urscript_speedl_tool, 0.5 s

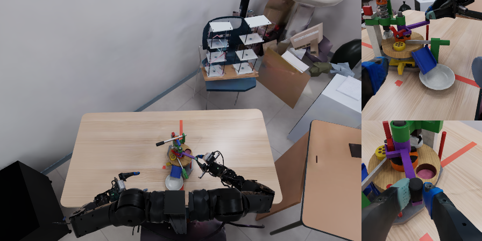R 62 1085 426, -71 32 62, 65 -2 76, 14. L -208 1037 289, 88 4 48, 48 0 -88, 83. Camera 1224, -2 86 52, 100 2 0

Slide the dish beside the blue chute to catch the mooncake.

speedl(in_tool([0.012, 0.086, 0.025, -0.01, 0.02, 0.00]), a=5) # right
rq_move(255) # right
speedl(in_tool([0.000, 0.000, 0.000, 0.00, 0.00, 0.00]), a=5) # left
rq_move(25) # left
